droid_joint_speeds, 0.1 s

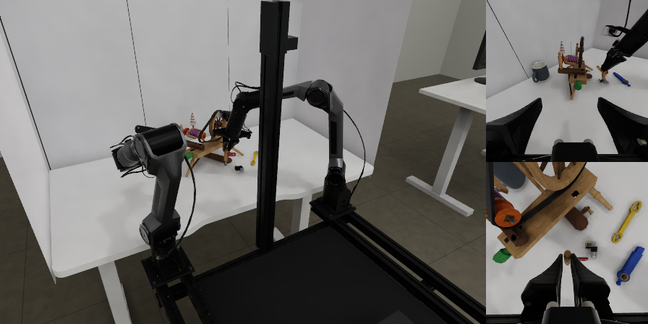R joints 47 100 -78 -14 52 64, 318 -40 118, 36 13 -92, -17 -96 -20, 12. L joints 13 67 -29 93 -53 -60, 293 205 165, 65 -64 -40, -71 -71 -2, 100. Camera -711 420 705, 77 -40 -50, -46 -89 0

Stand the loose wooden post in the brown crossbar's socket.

[0.47, 0.15, -0.47, -0.92, 0.16, 0.11, 0.99, 0.00, -0.01, 0.00, 0.00, 0.00, -0.01, 0.00]
